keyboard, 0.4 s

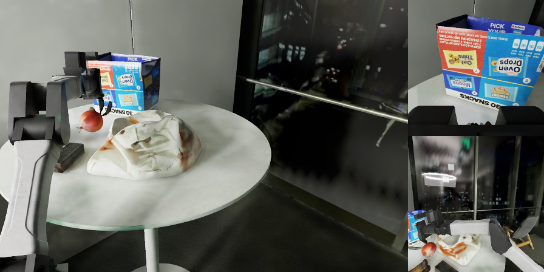R -365 311 962, -1 23 97, 100 -8 3, 12. Camera 442, 2 43 90, 100 -5 0

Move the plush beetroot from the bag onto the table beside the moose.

> a1 x12
